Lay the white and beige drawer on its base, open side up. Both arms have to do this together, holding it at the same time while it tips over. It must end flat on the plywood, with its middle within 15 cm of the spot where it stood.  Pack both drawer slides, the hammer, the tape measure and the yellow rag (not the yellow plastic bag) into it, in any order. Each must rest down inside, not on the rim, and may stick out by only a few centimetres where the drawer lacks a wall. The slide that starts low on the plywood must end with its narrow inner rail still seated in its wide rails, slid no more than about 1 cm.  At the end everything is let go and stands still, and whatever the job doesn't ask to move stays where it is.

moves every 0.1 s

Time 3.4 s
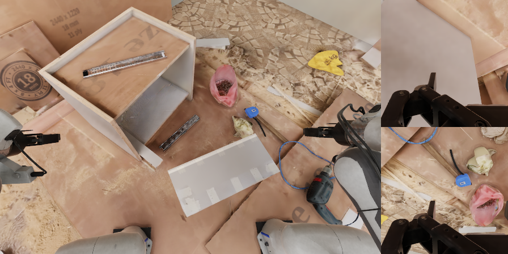C563 R614647321498588547400499498088e602601172 L382644312499588548400501496088e436598173

R488494502502498500500 L514497495501497503500
R476489504504496499500 L527494491503495506500
R464483505505494499500 L540491486504492509500
R468484505505496500500 L533493485504492508500
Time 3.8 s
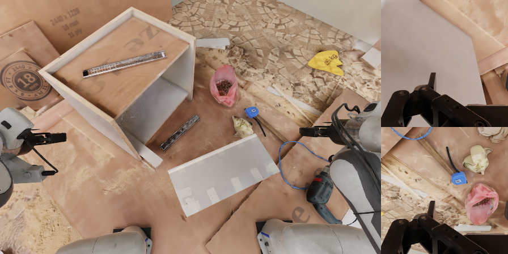C563 R609646322498587548400501494088e603602171 L389642312494588548400497493088e440600171

R466482505506496500500 L533494482505491509500
R465480506506495500500 L534494480506490509500
R460477507507495500500 L540494479507489511500
R468481506505496500500 L531496482506491509500
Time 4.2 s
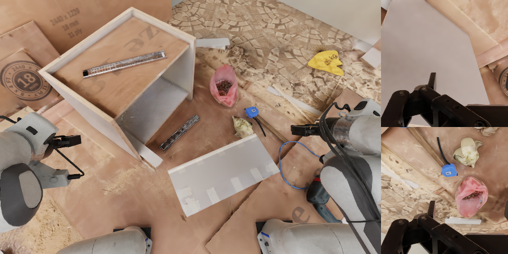C563 R599642323496585553401503489088e605603170 L400639309484585550402490486088e448608164

R467479504506496500500 L531496480506491509500
R466477502507495499500 L532496479506490509500
R461474501508494498500 L538494478506489510500
R469478500506495499500 L529496481505491508500
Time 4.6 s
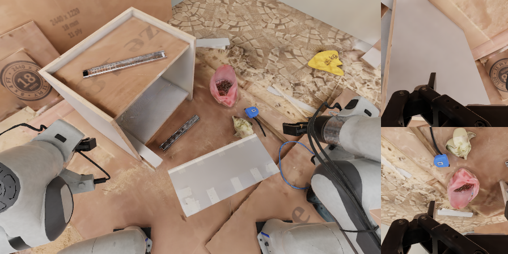C563 R590637324495582557402506484088e607605169 L411636305472580553404481478088e455618158

R470477494507495497500 L531496479505491508500
R471475490508494495500 L533497478505491507500
R467472486509493494500 L540496477505490508500
R474477487507495495500 L532498481504493506500
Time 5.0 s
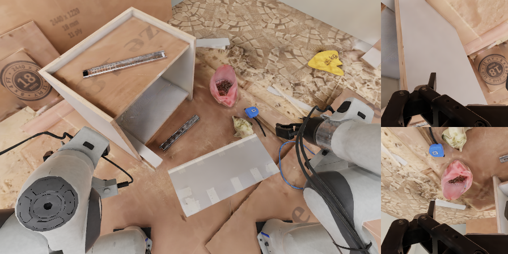C563 R582631321496578562403513478088e609608167 L420634300460575552409473469088e459628154

R477478484507495494500 L533498479505494505500e496537484
R480479480507495493500 L535499477504494504500e488535484
R479478476508494491500 L542499474504494505500
R485482479506495492500 L534499479504496504500
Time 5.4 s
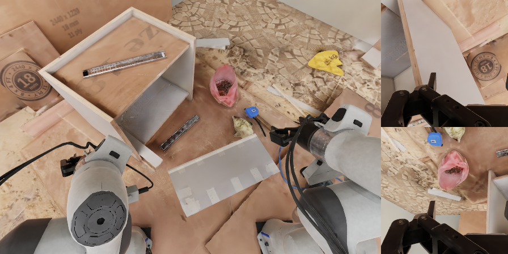C563 R575626317496574568406520473088e611614163 L430633295452571552413468464088e458635151

R487482477507495491500 L534497476504496504500
R489482475507495490500 L534497472503496503500e478521489
R488481473508495488500 L538497468503496503500e473517490
R492485478506496490500 L531497475502497502500
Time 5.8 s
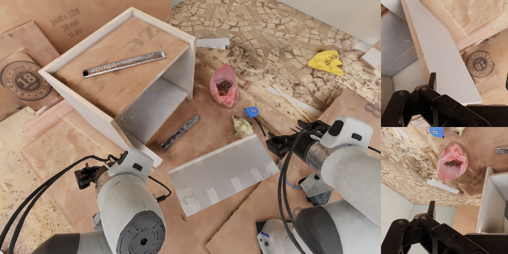C563 R570621311498569573409529470088e613620160 L439632288447568552415465460088e454641148

R494484476507496489500 L531498472
R495483475507495488500 L529499469501499502500e466506494
R493482472508495486500 L532500464e463504495
R495485477506496489500 L526500471
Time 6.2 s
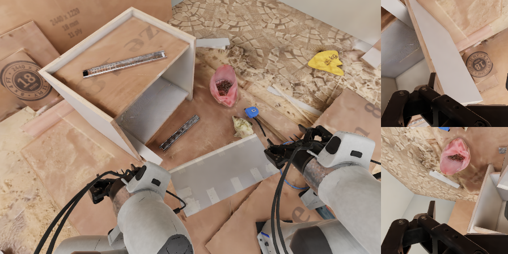C563 R567618305501564577414539468088e616627157 L448633281446567551416463460088e446643147

R495484475507496488500e519520497 L525500469501500501500
R496482474507496488500e522519498 L523501466500501501500e460498499
R493481470508495486500 L526502460499501501500e458496501
R494484475506496490500 L521502468
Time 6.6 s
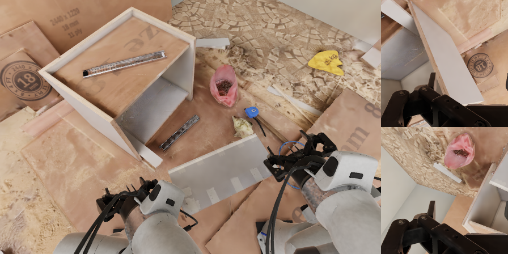C563 R564614298503558581420550467088e621633157 L455633271446567552416462462088e436643146

R495484474506496489500 L521504467499502499500
R496483474507496488500e522513503 L521506465498503499500e457490507
R495482471508496486500e526512505 L523508460497504498500e455489509
R496485476506497489500 L521507467497503498500
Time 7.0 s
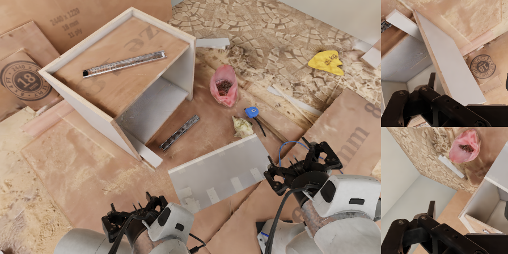C563 R562610291504552585427560467088e627637157 L460634262448567553414461466088e426644147

R495486475506497489500 L523511467498504497500
R495485474507497489500 L525515466498504497500e462487512
R494484471508497487500e528505511 L528519462498504497500e462488513
R497486477507498489500e528499513 L522515470499503498500
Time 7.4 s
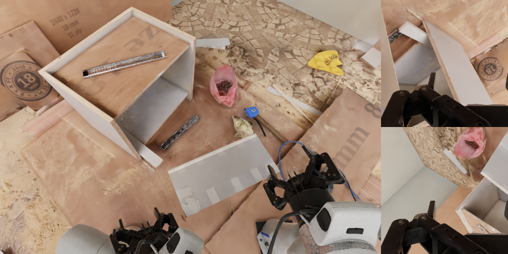C563 R560607285506546589435569469088e633640159 L466638253453569555412463470088e416643149

R496487475507497489500 L523520471500503498500
R493489474506497490500 L524524473502503497500e468489514
R491488472508497488500e528495516 L527530470503503497500e468489515
R495489478507499491500e524491516 L520524476503502498500
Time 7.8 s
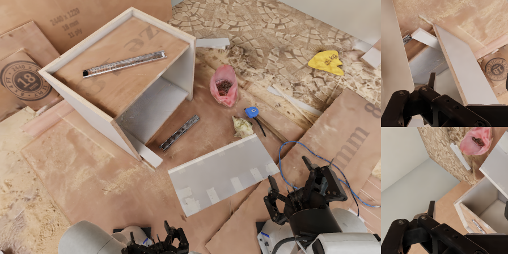C563 R557605278506539592444577471088e641641162 L473643245457568559410466473088e408643152

R494490477507499490500 L520529479504502498500
R491492476506498490500 L520533483506501498500e476490514
R488492474507498488500e522485519 L523540485509501498500e478491513
R491493480506499490500e520481519 L518533490507501498500
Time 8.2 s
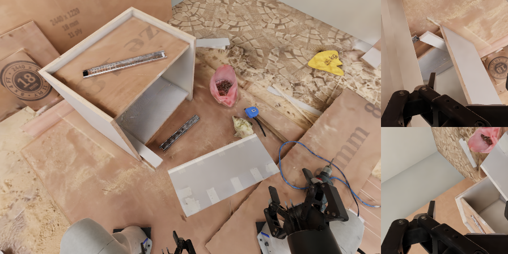C563 R555603272506532595452584475088e647641166 L479651239458564564409469472088e403643154

R489496480506499490500 L519536495509502498493
R486500479506498489500 L520539498510502497493e486492510
R484501476507498488500e516475520 L522545500513502496494e490493507
R487500481506500490500e514473520 L517537501510501497500
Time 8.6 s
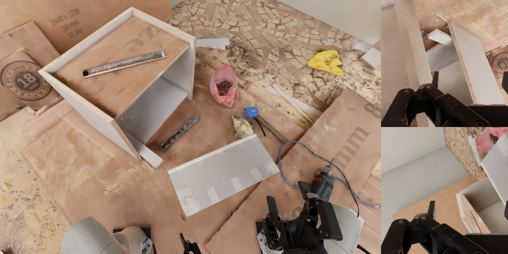C563 R553604266506524597462590480088e652640170 L485661238460557572408473471080e400643155

R486505481506500490494 L516538502511501497500
R483510481506499489494 L516540504512501497500
R480514480507500488495 L519546506514500496500e505498498
R485511485506501490500e503472513 L513537506511500497500e504495499
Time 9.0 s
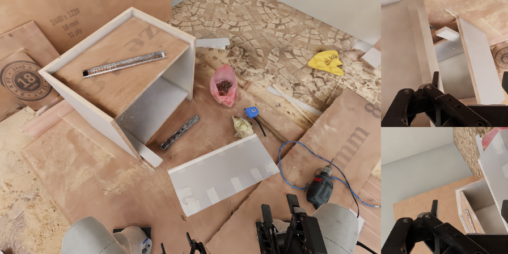C563 R548608261506518598472595485082e655636173 L489672238462548579408478468080e400644155

R485517488506502491500e501471512 L514537507512500497495
R484525491506502490500 L515539508512500497495
R481533490506501489500 L518546509514499496500
R485527493505501491500 L514536508511499497500
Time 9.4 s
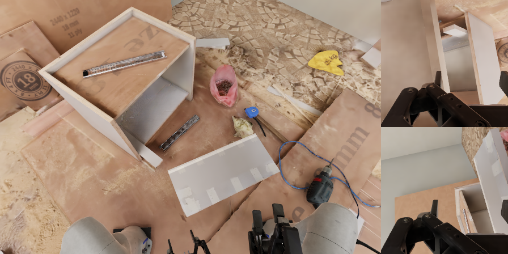C563 R544614258508511599481598490081e654632174 L493683240463538585407484466075e403646153

R487529495505502492493 L515536508512499497500e524506488
R487532496505503492493 L518537506513499497500e528509487
R486536495505503492495 L520541505514499496500
R489532496504503494500 L516536503511499497500
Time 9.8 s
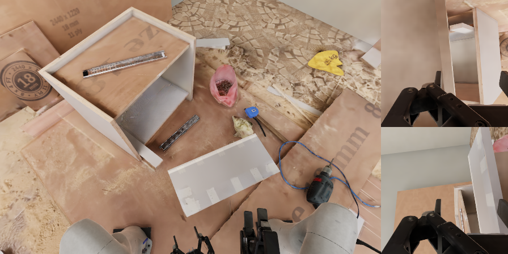C563 R540623256509504599489599497074e652630174 L497693242463527589407490464075e409649150

R490530497503503495500 L515532503510499497495
R491526498502503495500 L514527503508499497495e525509491
R492524498501503496500 L513524503508500497500e523508493
R492522498501503496500 L512521503507500497500
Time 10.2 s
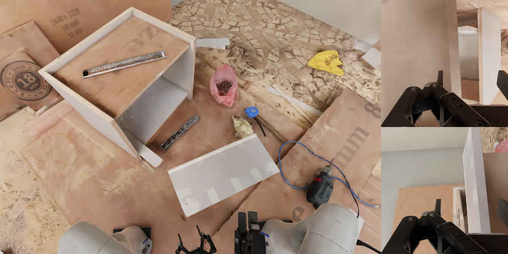C563 R538629255510500599495600501074e650628172 L500701242463520591407494463070e416652148

R493520499500503497500 L510517503507500497500
R494517499500503498500 L508514503506500497500
R494515499 L508511503505500497500e515503496
R494514498500502499500 L508510504505500498500e514502497
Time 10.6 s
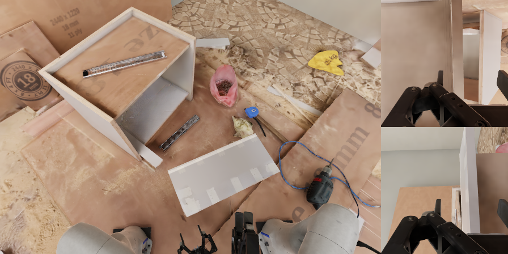C563 R537633256512497599498600503074e647627171 L501705242463517591407497463070e420653146

R494514497 L508509504505500498500
R493514497500502499500e486487497 L508509504506500499500
R494511497e487487498 L507506503505501499500
R495509498 L506503503504501499500e509498499
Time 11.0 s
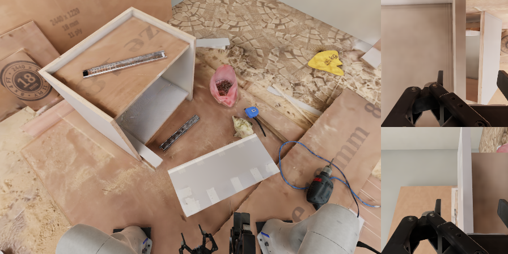C563 R536635255512496599499600504074e646626170 L502708243462515591408498462070e422654146

R496506498 L505500503504501499500e506497499
R496504498 L504499503503501499500
R497503497 L503500502
R497503497 L503501502
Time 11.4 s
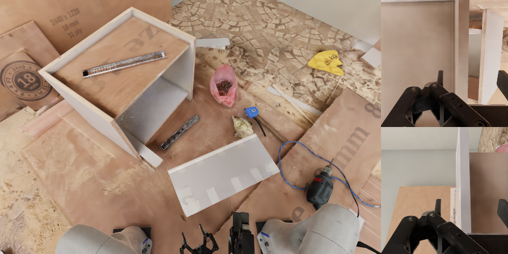C563 R535636255512497599499600504074e645625170 L503707243463513592407499462070e423654146

R497502497 L502501501
R498502498
R499501499
hold
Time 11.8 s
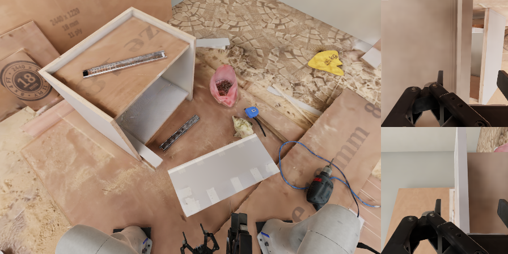C563 R535637255514497599499600503074e643624170 L504707244463512592407500463070e424654145

hold
hold
hold
hold
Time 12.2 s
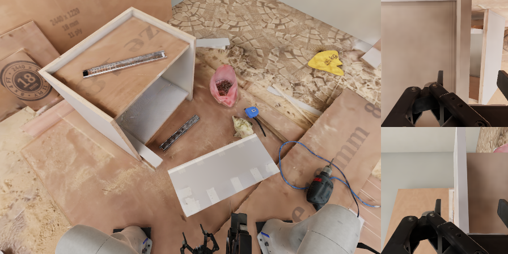C563 R535637255514498599499600502074e643623170 L504708243463512592407500463070e424653146

hold
hold
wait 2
R504499514500500500479 L494502515500500500483
R506499529500500500479 L489504528500501500483
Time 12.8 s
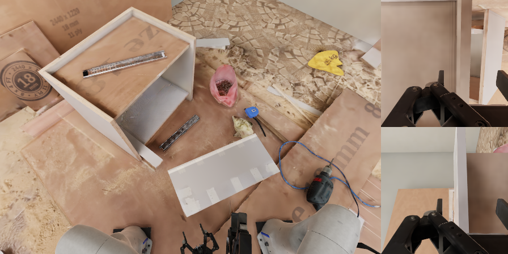C563 R535637256514498599499600502066e643623170 L504708245463512592407500463063e424653146

R507499540500500500482 L484506538500501500485
R505498537500500500492 L485506532500501500495
R503498536 L485506528
R501497533 L487507524e501498500
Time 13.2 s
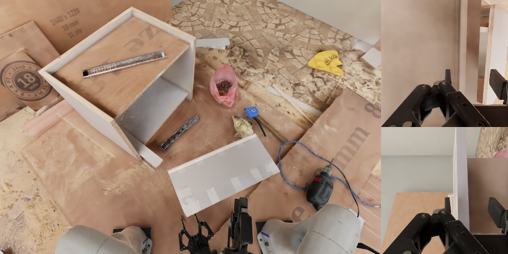C563 R537638264516498599500600502053e642622170 L500708254464510593407500464053e425654145

R500496531 L488507522e502497500
R500496529 L489508520
R500495525 L490507517498499498500
R500495522e499499500 L491507514498499498500
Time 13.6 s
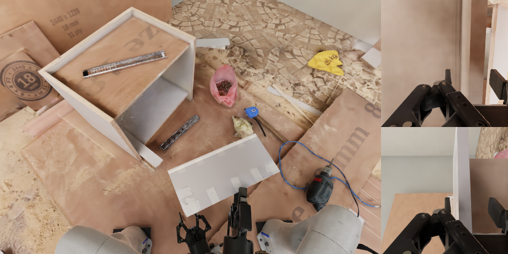C563 R538638270516498599500600502053e641622169 L498709260464510593407499464053e426653145

R500495520e500499500 L492506512
R500496519 L493506511
R499498518 L493506510
R498499515 L494506508
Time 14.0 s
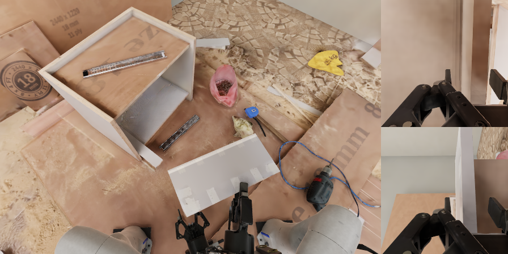C563 R539637273516497599500600503053e641621169 L497709263464511593407499464053e427653145

R498499514 L494505507
R498498513 L495505506
R498498512e499496502 L496505505
R498498511e499496502 L496504503
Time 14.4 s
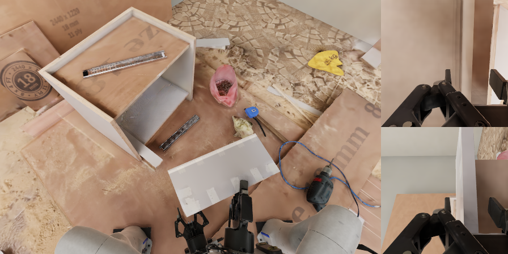C563 R539636275516497599499600503053e640621169 L496710264464511593407499464053e427653145

R497499510 L497504503
R497501509 L497504502
R497501508 L497504502
R498502507 L497503502
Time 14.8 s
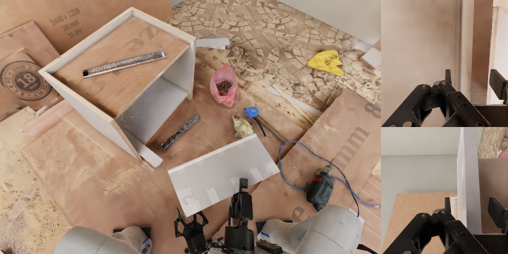C563 R539636276515497599499600503053e640621170 L496711264464512592407500464053e427653145

R498502505 L498501501
R498501503
hold
hold
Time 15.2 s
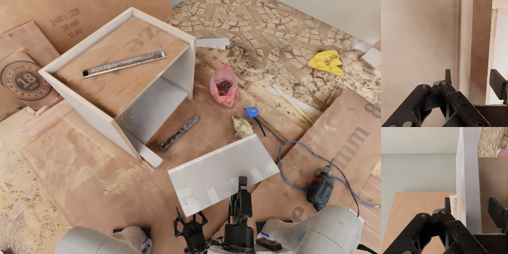C563 R538636277515498599499600502053e640620170 L495711264463513592407501463053e427653145

hold
hold
hold
hold
hold
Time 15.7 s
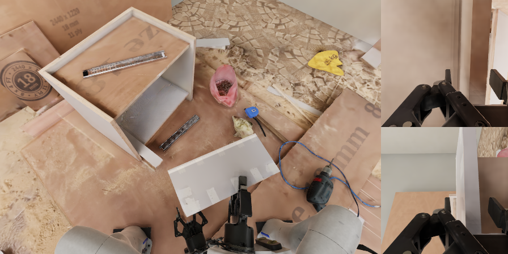C563 R538637277515498599499600502053e640620170 L495711264464513592407501464053e427653145

hold
hold
hold
hold
R500499499500500500460 L501499501500500500460
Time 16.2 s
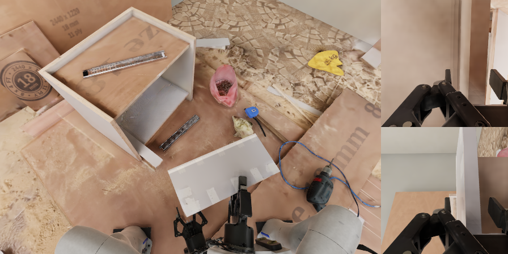C563 R538637277515498599499600502051e640620170 L495711264464513592407500464052e426653145

R500500500500500500460 L501500502500500500460
R500500501500500500460 L501500502500500500460
R501500501500500500461 L501500503500500500460
R501500502500500500471 L500500503500500500469
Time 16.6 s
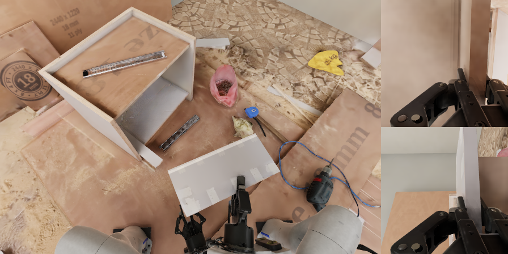C563 R538636277515498599499600503019e640620170 L495711264464513592407500464020e426653145

R501500502500500500480 L500500503500500500478
R505488511498502499482e499492504 L507488509498501499482
R509476521495504498482e496489504 L513475516496503498482
R514469532493506497483 L519469524493504498482
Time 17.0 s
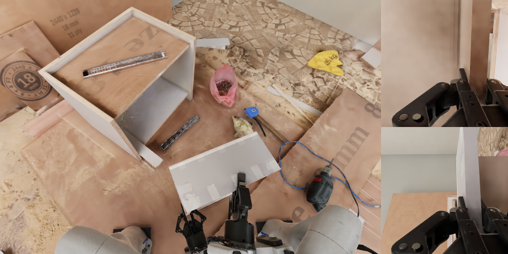C563 R540635281516501599500600499018e639617170 L497709266465516592406500465018e427653145

R516464538493508497490 L521464530493505497490
R514463537494507496490 L520463533493505498490
R512465537495506496490 L517467536493504498490
R511469538495506495490 L517471537493504498490
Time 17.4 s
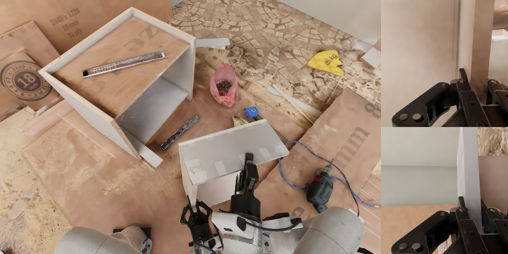C563 R546630294525512596501599488018e633612171 L503703274472526592404500471018e430650145

R510473540494506495490 L517475537492505497490
R505477528497504496490 L512480528495503498490
R504478529496503496490 L512481527494503498490
R504477531495503495490e477477510 L513480528493504498490
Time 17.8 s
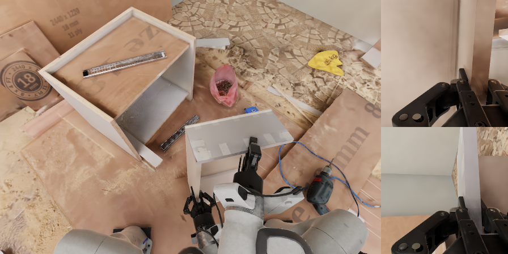C563 R550628305531519593502598479018e625606172 L507700281477534591403499476018e438645146

R507475536494504495490e474473514 L516478531491505497490
R503476528496503495490 L513480526493504498490
R502478531495503495490 L512481526492504497490
R502479533494503495490 L512481527491505497490
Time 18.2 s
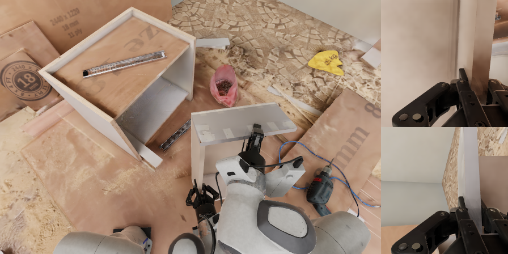C563 R554627315536527589502596471018e618599177 L510697288482542589402499481018e445639147

R504477539492504495490 L514479530490506497490
R501478530495503495490 L512481525492505497490
R501479533494503495490 L511481526491505497490
R501480535492504495490 L511481527490506497490
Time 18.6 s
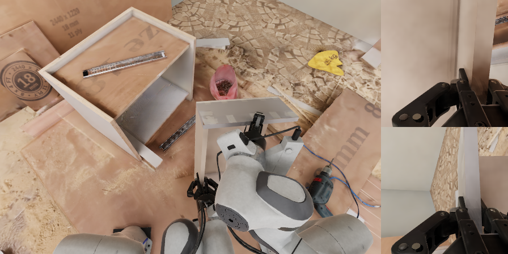C563 R557627326542535584501592461018e611591184 L513694294487551585401498486018e451629152

R504479540491505495490 L512478530488508497490
R501479531493504495490 L511481525491506497490
R502482533492505495490 L510482525489508497490e515454531
R504484534490507495490 L510482525488509497490
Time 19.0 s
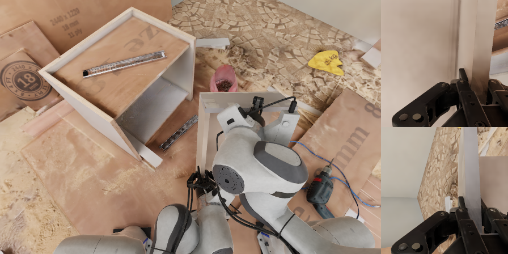C563 R560627337547543577499587451018e604584195 L514691300493560579400498493018e455617159

R506483532489507495490 L510481524488510497490
R507488536486508496490 L508481526485511497490
R507492538484510496490 L505482527482512498490
R505490530487508496490 L505485522485510498490
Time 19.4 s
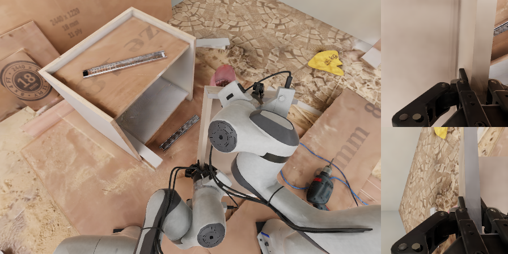C563 R564631347554554565494579439019e599578209 L513688305500571570400497504018e454604170

R504496528485508497490 L502487520483511498490
R505501526483509497490 L499489518482512499490
R505509522481511499490 L494491516480514500490
R503515521480512500490 L489494515479515501490
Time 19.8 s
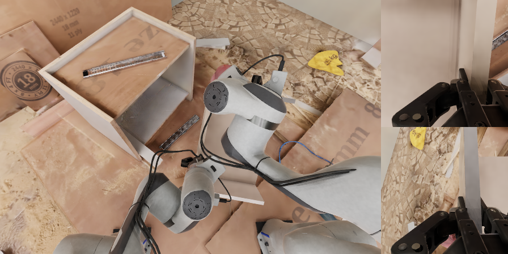C563 R567639354560565546484567427019e594575225 L511688309508583555401498517018e448592183

R499506515486508499490 L492494512484510501490
R496508510487507500490 L489497509485510502490
R496510504487508501490 L486498506485510503490
R495504501489506501490 L487495505488509503490
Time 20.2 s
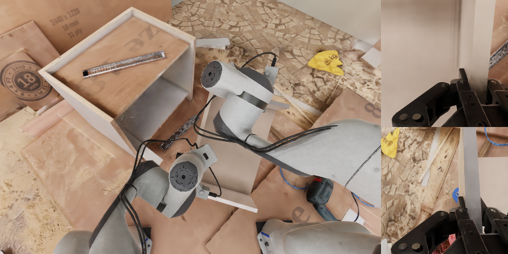C563 R568651356563573528474553419019e592575241 L507690310511591540404500528018e442586194

R493507497489507502490 L482496503487509504490
R492511493489507503490 L479497501486510504490
R492510491489507503490 L478497501487509504490
R490513487490507503490 L475498499487510505490
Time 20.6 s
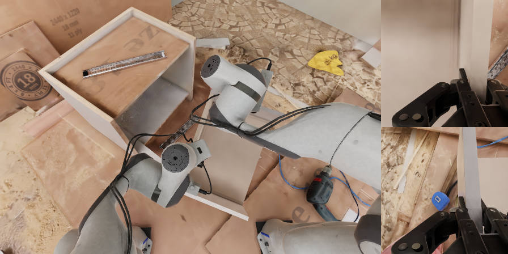C563 R568662354561578512464541416018e591577250 L501693309511596527407500537018e439584198

R488515484490508504490 L473499497487510505490
R487517481490508505490 L471500495487510506490
R486517477490508505490 L470499494487510506490
R485516476491508505490 L469499493488510507490
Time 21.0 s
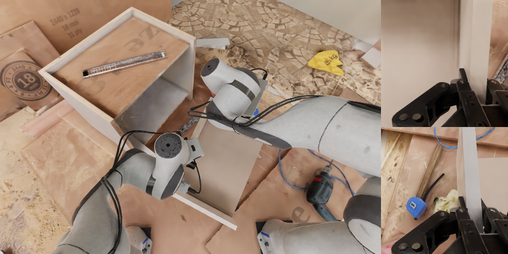C563 R566674348558581495454528416018e590579257 L494696306508599514411500546018e438583201

R484516474492508506490 L468499493488510507490
R486505481495505504490 L475495496491507506490
R486505479495505504490 L474495496492507506490
R485507474495505505490 L472495495492507506490
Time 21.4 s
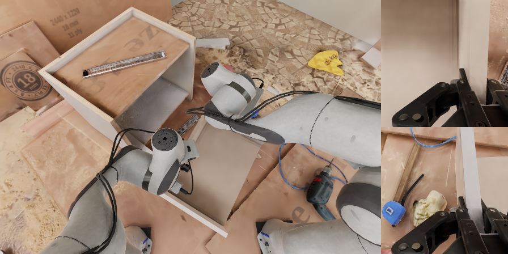C563 R564683342553583484447519418018e590581261 L488699303504600506415500553018e438582203

R483513468494506506490 L468496493491508507490
R486506474496504505490 L472494496492506506490
R484509472496504505490 L471496495492506506490
R482511470496504506490 L469497494493506506490
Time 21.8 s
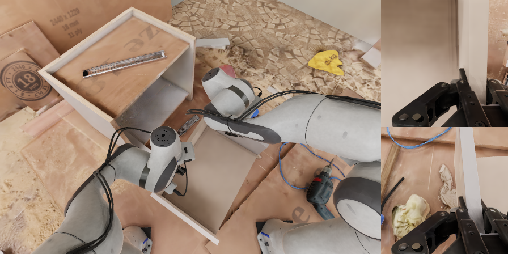C563 R562690335549583475441511420018e590581263 L483701299500600498419501559018e437582204

R479515465496505507490 L465499492492507507490
R481509472497504506490 L469497495494505506490
R480511472498503505490 L470500494494505506490
R480514472498503505490 L470504494494504506490
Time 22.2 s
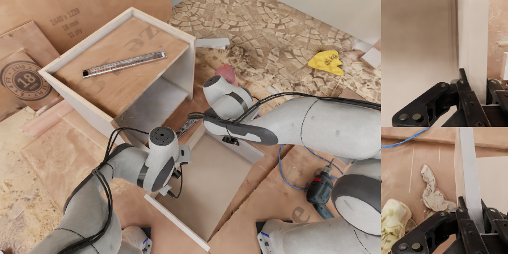C563 R559698328544584468436505423018e589582265 L478704296496600494423501563018e437582204

R478520468497504506490 L467508492494505507490
R480513473498503505490 L471504494494504506490
R483517481499501504490 L477513498496502505490
R487517488 L482518502497501503490
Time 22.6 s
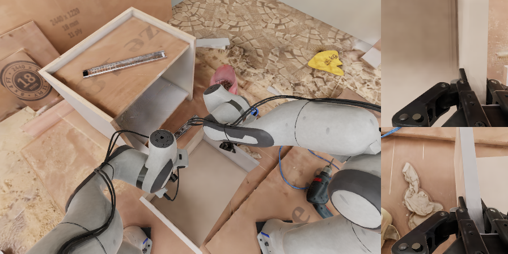C563 R556707322540584463433499426018e589583267 L475709293492599490425501566018e438581207

R489519493 L484523505498500503490
R490518495 L486523506
R491512497503498501490 L488519507
R492507499503498501490 L489515507
